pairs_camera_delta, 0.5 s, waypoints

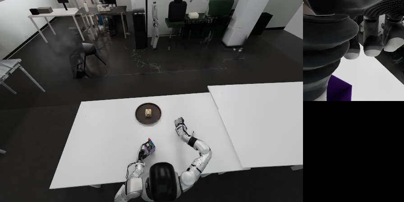R 239 201 1009, 51 41 76, 34 71 -62, 81, tips -15 -56 134, -16 -154 126, 4 -79 86, 19 -84 84, 33 -87 74. L -33 386 982, 80 -27 54, -57 -63 53, 69, tips -18 58 138, -20 142 132, -1 79 85, 14 83 83, 28 83 77. Camera 1062, -2 -64 -77

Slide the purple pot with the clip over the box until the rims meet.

R: position x=-27 y=+29 z=+23 rotation rx=+13.2 ry=+24.6 rz=-21.5 grip=-2 thumb thumb_x=+0 thumb_y=-1 thumb_z=+0 index index_x=+0 index_y=+0 index_z=+0 middle middle_x=+0 middle_y=+0 middle_z=+0 ring ring_x=+0 ring_y=+0 ring_z=+0 | L: position x=+0 y=+0 z=+0 rotation rx=+0.0 ry=-0.1 rz=-0.1 grip=-43 thumb thumb_x=+0 thumb_y=+0 thumb_z=+0 index index_x=+0 index_y=+0 index_z=+0
